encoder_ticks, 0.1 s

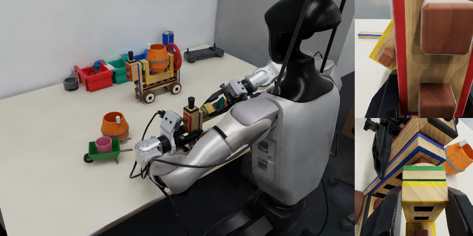R joints -73 -55 63 -52 46 42 -4, 209 70 158, 28 86 -43, 81 2 58, 31. L joints -16 64 -37 11 -65 -32 -78, 211 117 104, 2 -100 1, -100 -2 0, 31. Camera -325 574 625, 67 -49 -57, -59 -81 0
1221,1422,2768,1452,2570,2525,2007,31,1860,2774,1632,2173,1310,1681,1164,31

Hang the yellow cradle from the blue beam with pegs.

1219,1441,2775,1456,2568,2533,1994,0,1860,2774,1632,2173,1310,1681,1164,0
